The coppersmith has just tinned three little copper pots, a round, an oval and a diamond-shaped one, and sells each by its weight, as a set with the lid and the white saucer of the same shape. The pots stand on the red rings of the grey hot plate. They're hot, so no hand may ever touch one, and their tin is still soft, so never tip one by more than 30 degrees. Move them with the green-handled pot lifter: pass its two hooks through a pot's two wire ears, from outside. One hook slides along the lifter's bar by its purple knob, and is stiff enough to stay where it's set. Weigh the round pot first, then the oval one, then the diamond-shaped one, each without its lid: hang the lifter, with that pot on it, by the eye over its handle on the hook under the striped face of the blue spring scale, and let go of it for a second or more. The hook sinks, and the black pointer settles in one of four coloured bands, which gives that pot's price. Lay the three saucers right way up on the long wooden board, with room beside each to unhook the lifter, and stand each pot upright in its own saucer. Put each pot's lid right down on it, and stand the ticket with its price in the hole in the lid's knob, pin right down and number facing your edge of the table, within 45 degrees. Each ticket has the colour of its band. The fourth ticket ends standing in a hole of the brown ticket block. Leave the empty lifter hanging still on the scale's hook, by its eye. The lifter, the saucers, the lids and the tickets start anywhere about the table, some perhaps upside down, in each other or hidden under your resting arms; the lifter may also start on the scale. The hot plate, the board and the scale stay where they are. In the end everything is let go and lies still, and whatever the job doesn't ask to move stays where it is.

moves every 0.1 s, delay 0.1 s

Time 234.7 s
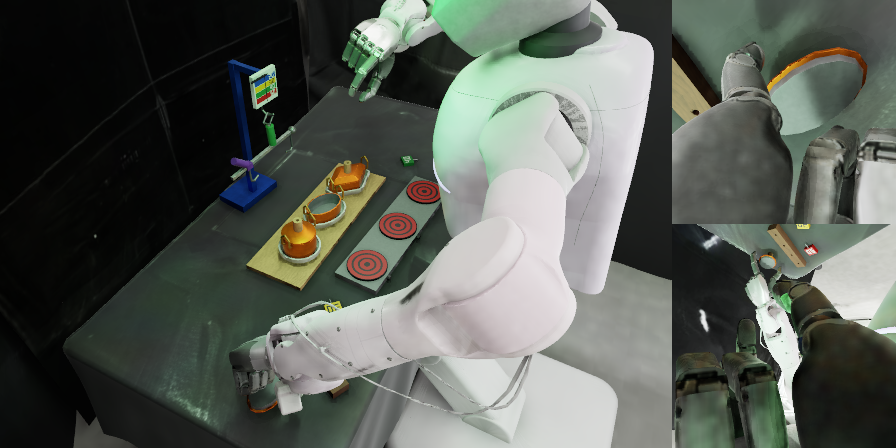C543 R509630491452575454550566555031e605591567 L464706366488597479412499547092e537601335

R501488494496499502500
R501488494495499502500
R501488493495499503500
R501488493496500503500e500495499
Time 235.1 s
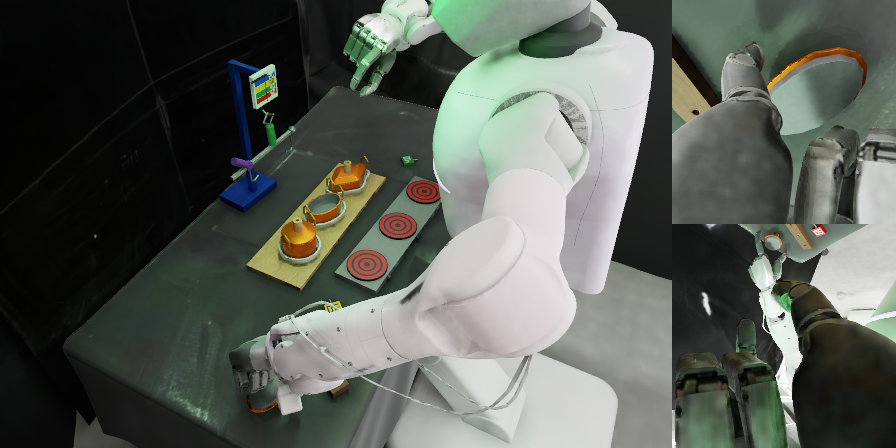C543 R509625488450570448547572552031e605591567 L464706366488597479412499547092e537601335

R501489494496500502500e500495499
R501494497 L500500500500500500460
R500499499 L500500500500500500460
L500500500500500500460
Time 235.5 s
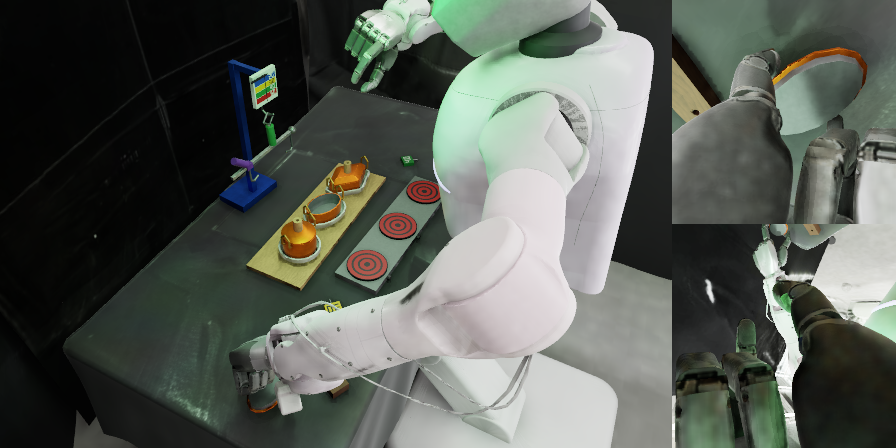C543 R510622486449566445545575549031e605590566 L464706366488597479412499547065e537601335

L500500500500500500460
L500500500500500500460
L500500500500500500460
L500494501
